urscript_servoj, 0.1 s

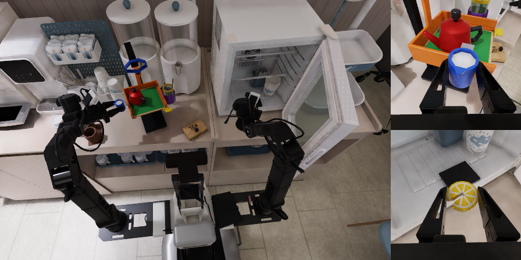R joints 16 104 -48 -25 -43 22, 422 -332 127, 78 -48 -39, -52 -85 0, 40. L joints 13 101 -69 -1 -65 28, 400 259 238, 54 -81 -24, -83 -56 0, 34. Camera -162 -17 917, 51 -4 -86, -10 -100 -2
servoj([0.2715, 1.8186, -0.8393, -0.4334, -0.7472, 0.3896]) # right
rq_move(154) # right
servoj([0.2193, 1.7621, -1.2128, -0.0122, -1.1393, 0.4963]) # left
rq_move(170) # left

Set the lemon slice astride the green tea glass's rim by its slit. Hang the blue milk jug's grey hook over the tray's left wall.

rq_move(255) # right
servoj([0.2138, 1.7719, -1.2172, 0.0118, -1.1334, 0.5315]) # left
rq_move(255) # left
